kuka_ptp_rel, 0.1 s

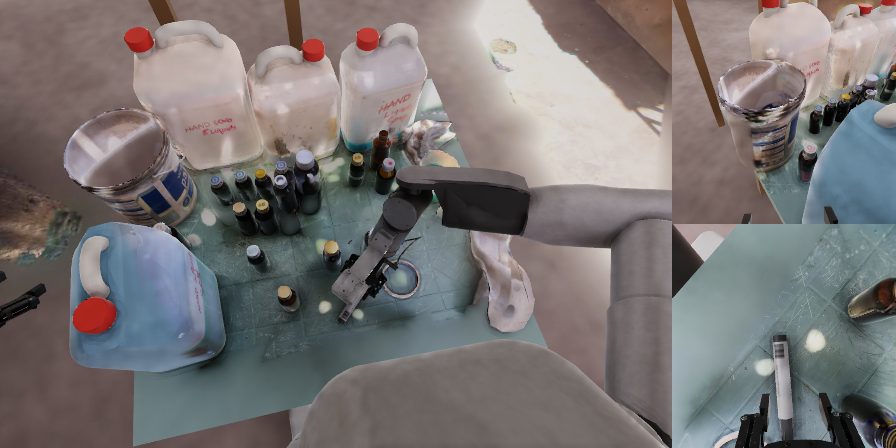R joints 74 39 -95 -103 16 18 65, 295 -19 87, -23 33 -91, 78 62 3, 47. L joints 42 60 -63 -90 -33 32 -73, 361 531 285, 71 -40 -58, -49 -87 1, 70. Camera 119 64 834, 40 -9 -91, -21 -98 0

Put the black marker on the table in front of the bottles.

R: PTP_REL {A1 0.13, A2 -0.36, A3 -0.24, A4 0.15, A5 -0.12, A6 -0.29, A7 0.08}
R: GRIP(48.2)
